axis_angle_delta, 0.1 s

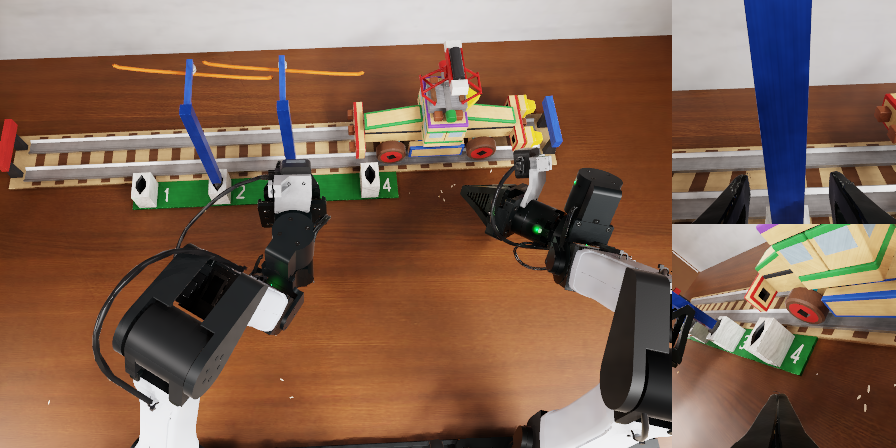R 393 -200 105, 60 73 -32, 45 -64 -62, 0. L 447 76 104, 99 1 -14, 1 -100 -1, 40. Camera 29 22 899, 37 -1 -93, -4 -100 0

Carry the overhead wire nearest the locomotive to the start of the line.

right position: 0.0 0.0 0.0; rotation: -0.45 0.85 0.28 0.1
left position: 1.1 0.2 -2.8; rotation: 0.43 0.90 -0.12 3.9; gripper: 4.1
